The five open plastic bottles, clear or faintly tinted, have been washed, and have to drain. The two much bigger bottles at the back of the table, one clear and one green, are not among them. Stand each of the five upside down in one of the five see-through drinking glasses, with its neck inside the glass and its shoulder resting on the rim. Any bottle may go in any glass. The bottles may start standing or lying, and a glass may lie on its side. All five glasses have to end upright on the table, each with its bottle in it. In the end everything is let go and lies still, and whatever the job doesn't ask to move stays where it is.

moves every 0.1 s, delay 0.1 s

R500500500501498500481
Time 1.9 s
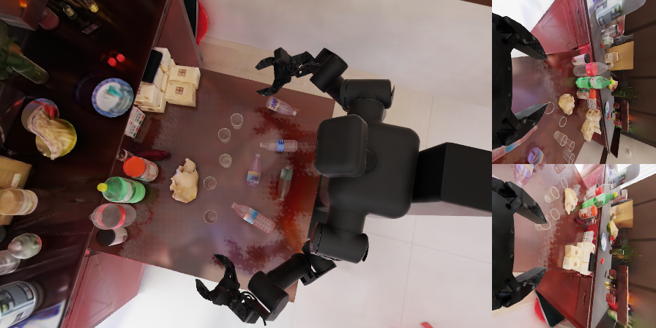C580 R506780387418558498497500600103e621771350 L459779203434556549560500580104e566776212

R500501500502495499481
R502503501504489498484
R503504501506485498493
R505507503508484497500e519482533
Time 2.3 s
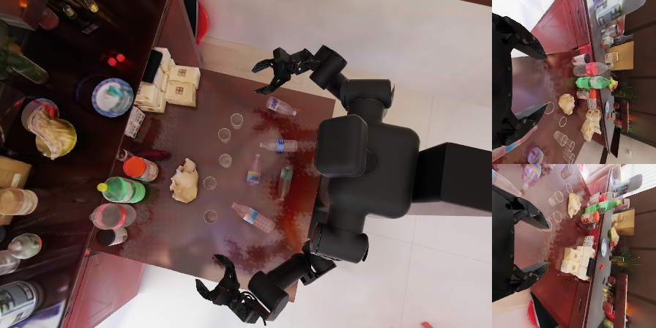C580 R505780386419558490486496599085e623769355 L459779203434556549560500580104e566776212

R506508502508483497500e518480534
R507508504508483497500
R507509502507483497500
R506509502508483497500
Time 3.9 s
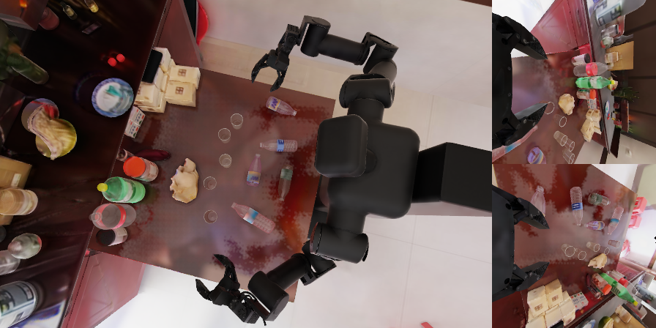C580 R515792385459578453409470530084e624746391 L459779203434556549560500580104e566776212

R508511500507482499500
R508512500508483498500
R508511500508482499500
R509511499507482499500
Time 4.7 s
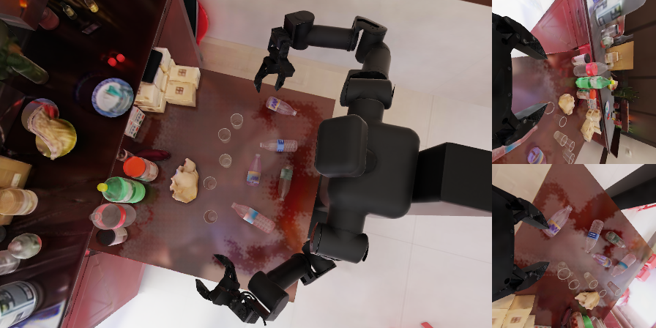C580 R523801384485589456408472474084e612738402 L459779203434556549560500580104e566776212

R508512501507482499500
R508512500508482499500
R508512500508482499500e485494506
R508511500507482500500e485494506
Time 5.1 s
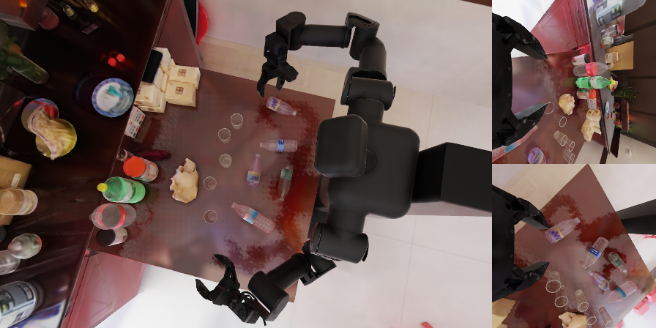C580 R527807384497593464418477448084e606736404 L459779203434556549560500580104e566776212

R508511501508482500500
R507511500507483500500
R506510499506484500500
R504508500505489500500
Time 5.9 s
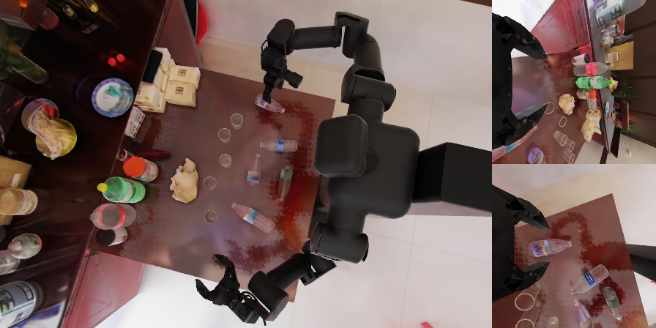C580 R532814384508598481443488419084e599736406 L459779203434556549560500580104e566776212

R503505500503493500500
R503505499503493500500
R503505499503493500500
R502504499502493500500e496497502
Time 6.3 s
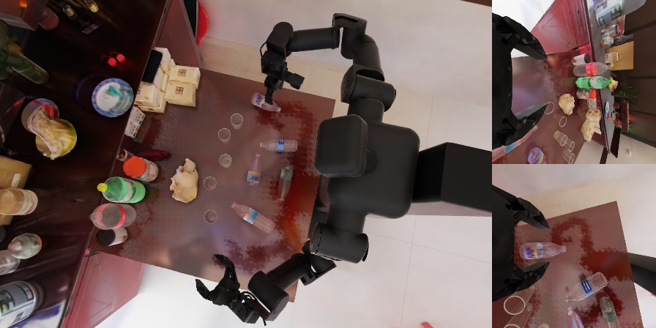C580 R533816385510599486451492413084e597736406 L459779203434556549560500580104e566776212

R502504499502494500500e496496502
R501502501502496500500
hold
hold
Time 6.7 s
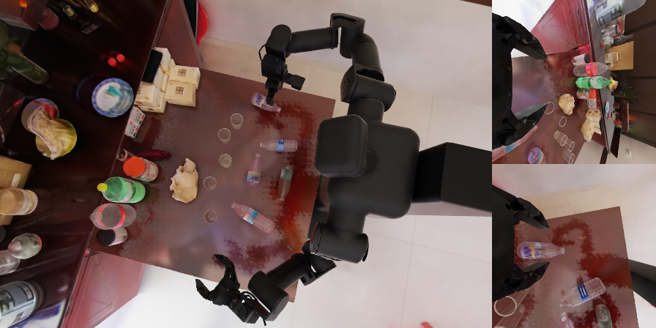C580 R534817385510599489457495410084e596736406 L459779203434556549560500580104e566776212

hold
hold
R493504501 L501500502500501500481
R487509502 L502500504499502500481
R485509502 L502500506499503500484e510496485
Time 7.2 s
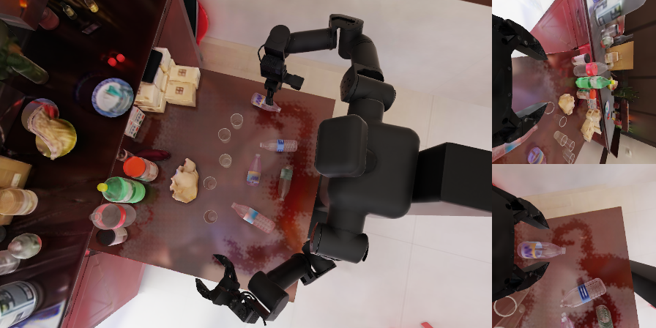C580 R533818385511599489457495410084e594737405 L459779203434556550560501580096e567775211

R486507501 L503500506499503499493e512494480
R478512503500501500500 L506503506497504498500
R471518504 L506502511497505499500
R475513502e474505493 L505502510498505499500e511493483
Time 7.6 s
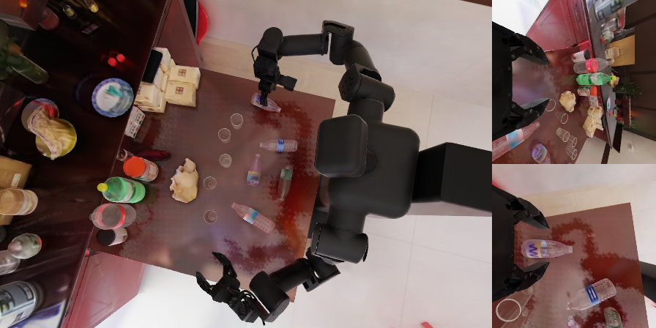C580 R526823386511599489457495410084e587742402 L460779206437558552564501577085e570774206

R481514500500502501500e481502495 L507502513498506499500e513491479
R485519503 L510505515496507498500
R492521498 L510505518497508498500
R498517497 L509504517497508499500
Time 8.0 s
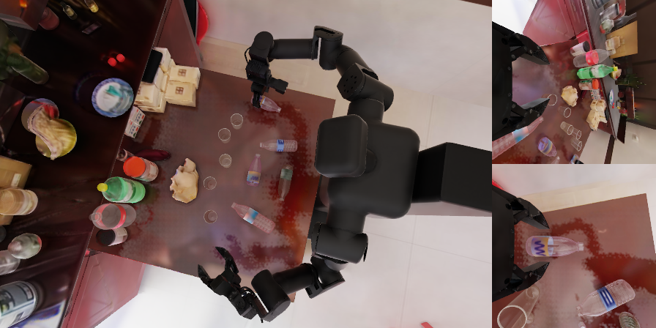C580 R519831387510599490456495410084e579745399 L463780211442560555570503571085e573772201

R501513498 L508504514497506499500e509493487
R501510498 L507504513498505499500e508493486
R501506499499501500460 L508505513497506499500
R501504499499501500460e500496503 L509506516498506499500
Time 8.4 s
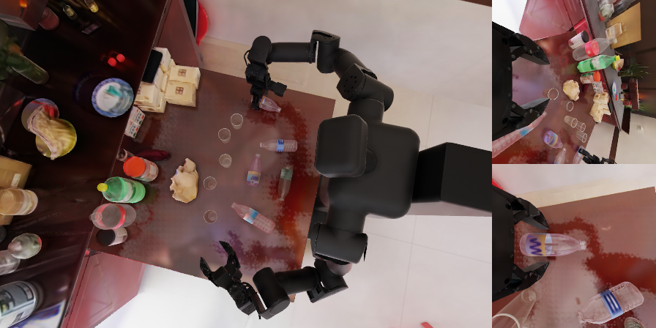C580 R518836386510599490456495410081e577747397 L466781217448563558576504565085e576770197

R501502500500501500460e500494504 L510506518498507499500
R501499503501500499460 L510506518497507499500
R499491500500500500460 L510506518497507499500
R498484499500501501460 L511507519497507499500e504494491
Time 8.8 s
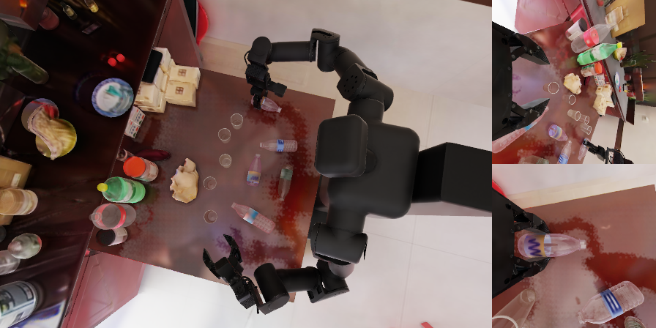C580 R519836386510599489455494411056e577746398 L469784224454565560582505557085e577769196

R492481494499502502460 L512508521497508498500e504494491
R488481489498503503490 L513509522497508498500
R486483488498503504490 L512509520497507499500
R488485490499502504490 L511508518497507499500
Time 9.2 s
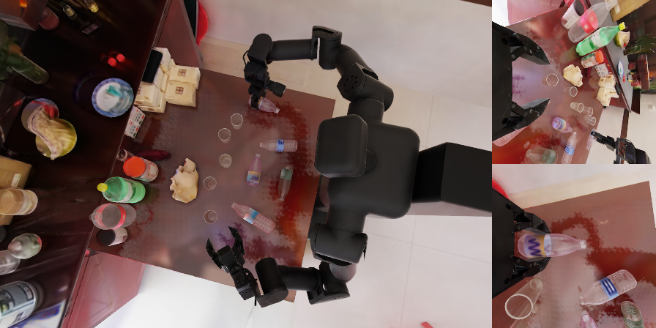C580 R515828382506599486453491412056e579744399 L473787232461568562587506548085e578767193

R490486490499501505490 L510508517498506499500
R490486489499501505490 L509507516498506499500
R490486490499501506490 L510508516498506499500
R490486489499500506490 L510508517497506500500
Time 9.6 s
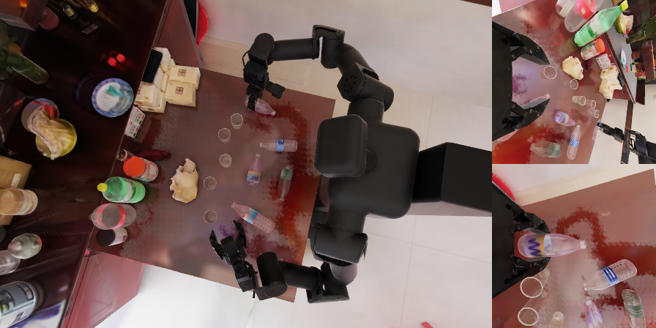C580 R510823378499599485452486413056e581744400 L477790239467570563591506541085e579767192

R491486489500499507490 L510508517497506499500
R490486488500499508490 L511508517498506499500
R491485489500498508490 L510508517498506499500
R491485489500498508490 L510509517498506499500
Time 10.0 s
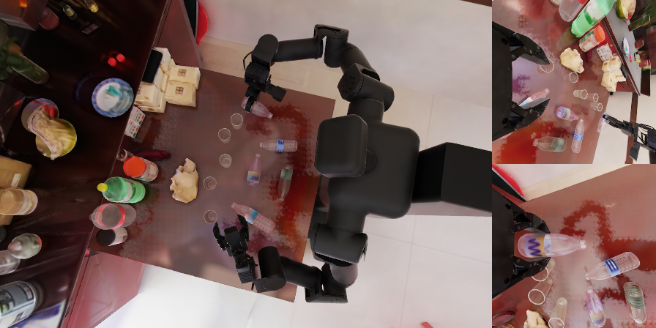C580 R505817373489598484456481412056e584743401 L481793245473573563594506533085e578766191

R490486488500498509490 L510508517498506500500
R490486488500497510490 L510508517498506500500
R490486488500496511490 L511509517498506499500
R490486488501496511490 L510509516498506499500
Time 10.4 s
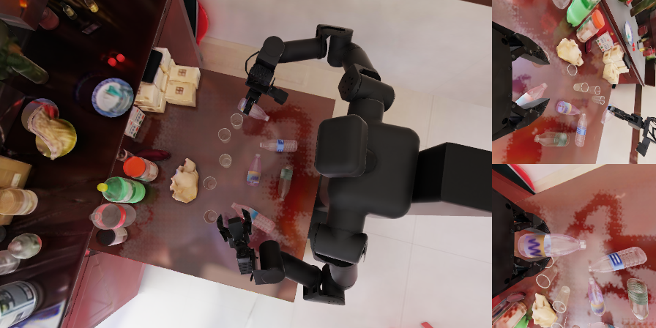C580 R501811368476596484462476411056e588743401 L485797252479575563597506525085e578765190

R491487488501495511490 L509509517498506499500
R490487487500494512490 L509509517497506500500
R490487488500494512490 L509509516497506500500
R491487487501494513490 L510509516498506499500
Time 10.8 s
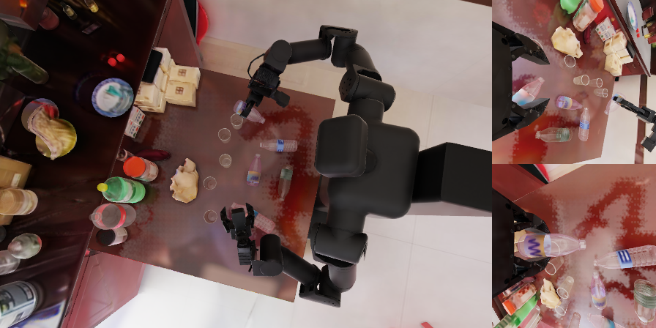C580 R496805363461590482474471408056e592744401 L489800259485577562598505517085e576765189

R491487487501493514490 L509509516498505499500
R491488485500492514490e514499500 L509510516498505499500
R490489486500492514490e514499500 L510510516498506499500
R490489487501492514490 L509510515498506499500
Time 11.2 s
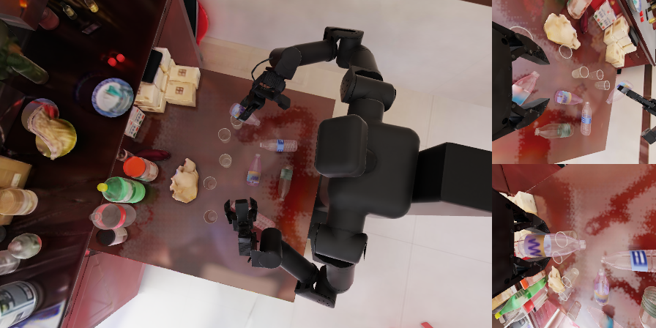C580 R491800357445581478491469406056e597745401 L494804265491579561600504509085e573765189

R492491488501493513490 L507509513498505500500
R493493489500494511490 L506507511498504500500
R494494490500493510490 L506507510498504500500
R493494490500493511490 L506507510499504500500
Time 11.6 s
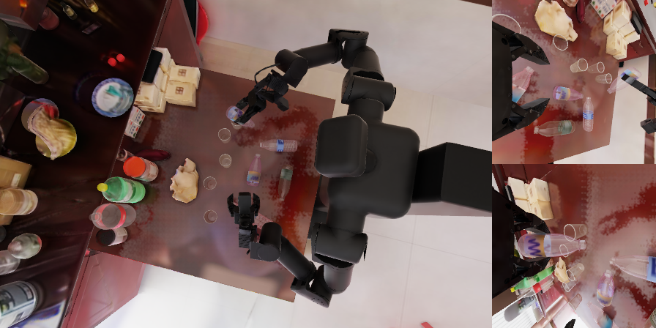C580 R486796353434570473507470405056e602745400 L497807270496581559600504502085e570766189

R493494491500493511490 L506507510499504499500
R494496490500493511490 L506507509498504499500
R493496491501493512490 L506507509498504500500
R494497489500492511490 L506507510499504500500
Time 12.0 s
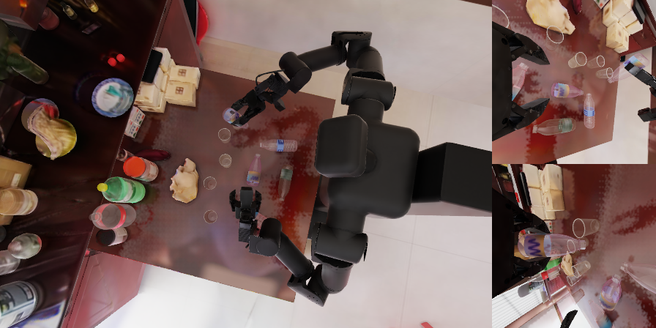C580 R482793349425557466522474406056e606745399 L500810274500582558600503496085e568766190

R495498489500492511490 L506507510499504499500
R493498491500492512490 L505507509498503500500
R493500490500492512490 L506507509498504500500
R493500490500492512490 L507507510499504499500
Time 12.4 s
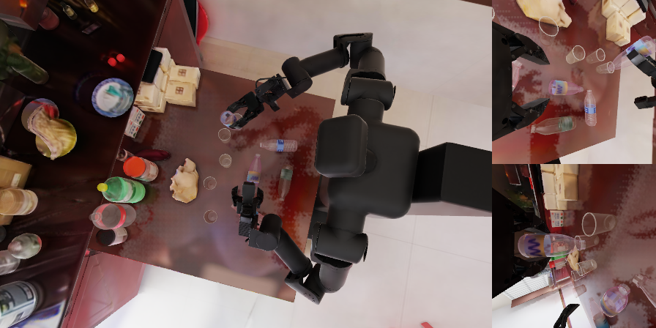C580 R478790345421543457538480410056e608746398 L502813278503583556600502491085e566767191

R493500490500491512490 L506507509499504499500
R492500491500491512490 L506507509499504500500
R494501495499495507490 L503504506
R494500496499496506490 L503504505499502500500
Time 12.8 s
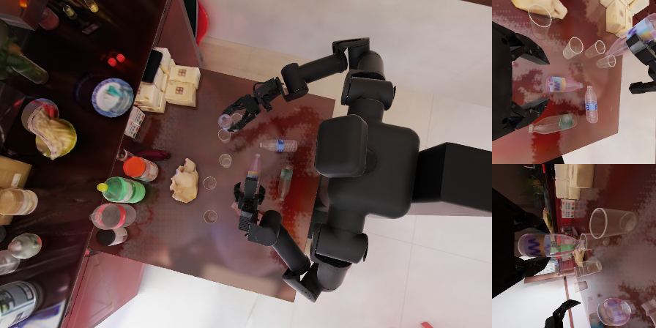C580 R475790341420530447552488415056e608750395 L505816281507584554599501486085e564768192

R493497495500494508490 L502504505
R493499495500495508490 L503504506499502499500
R494499497500496507490 L503503505
R497500498499498504490 L501502503
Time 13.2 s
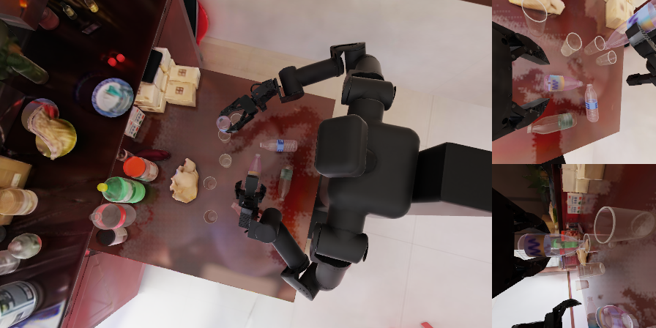C580 R473789339422522441559494419056e606753393 L506817283508584553599500484085e563768193

R496500499500498503490 L502502502500501500500
R496499497500496505490 L502503503499502500500
R495498497500496506490 L502503504
R496499498500497505490 L501502503
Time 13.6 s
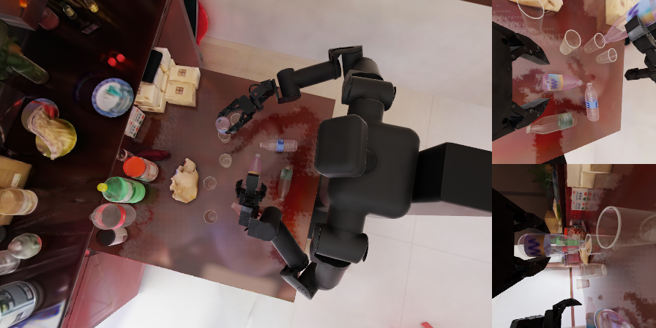C580 R472789338424517438563498422056e604755391 L507818284509585552598500482085e562769193

R497499499500498503490 L501501502
hold
hold
hold
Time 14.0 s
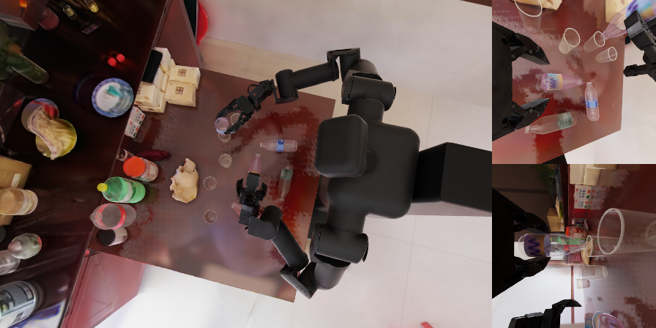C580 R471789338424514436565500424056e602757389 L507819285510585552598500482085e562769194

hold
R500502499
R500505499
R500506499
R500506499
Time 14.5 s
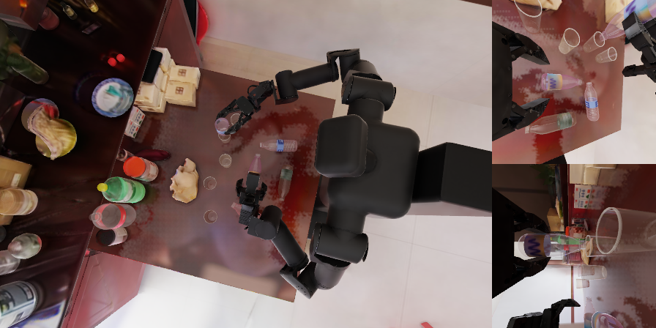C580 R471790338425514436565501424056e602757389 L507819285510585552598500482085e562769194

R500506500
R500506500
R500506500
R500506500
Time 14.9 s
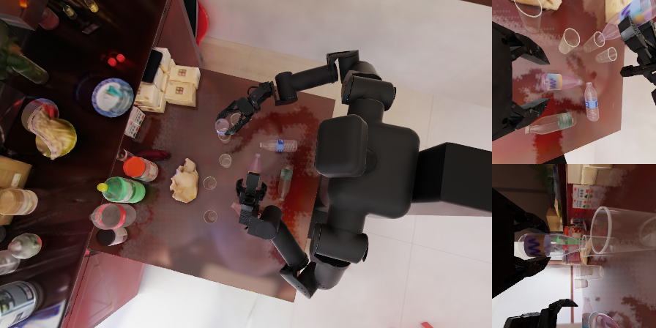C580 R471793337425514436565501424056e602758388 L507819285510585552598500482085e562769194

R500506500
R500506500
R500506500
R500505500
